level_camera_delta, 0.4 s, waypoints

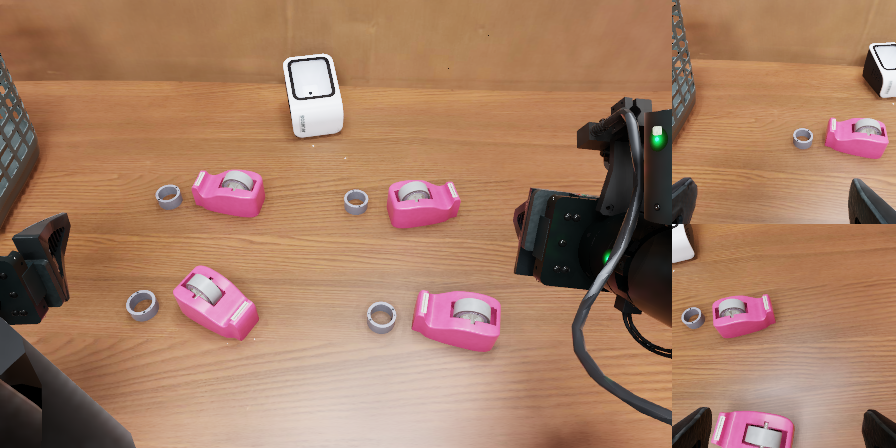R 199 332 267, -1 64 77, 99 9 -7, 69. L -288 343 270, -2 28 96, 100 -2 3, 70. Camera 545, 0 78 63, 100 0 0

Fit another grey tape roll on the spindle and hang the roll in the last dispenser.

R520495493543497488501 L488485500501493501501
